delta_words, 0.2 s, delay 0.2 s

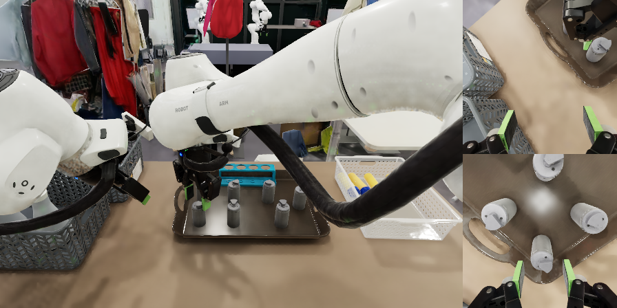R -82 448 536, 0 100 0, 76 0 -65, 54. L -225 390 496, 21 85 48, 84 9 -53, 85. Camera 532, 0 51 86, 100 0 0

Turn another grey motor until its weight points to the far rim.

R left 1 down 18 away 1 tipaway 0 close 1
